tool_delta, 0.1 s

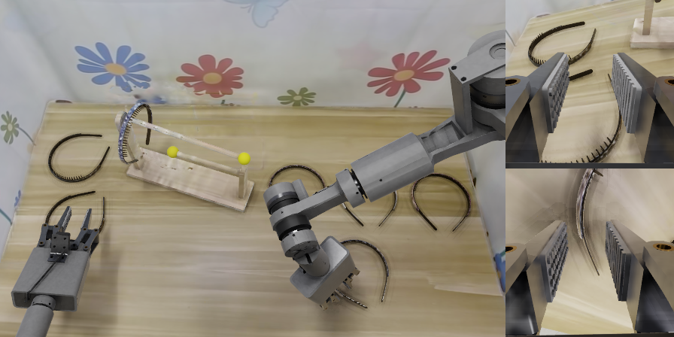R 168 840 199, 33 94 4, 69 -27 67, 26. L -342 783 326, -6 41 91, 98 21 -3, 30. Camera 878, 0 87 49, 100 0 0

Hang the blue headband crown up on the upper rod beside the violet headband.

R499500507500500500499 L501502501500500500502
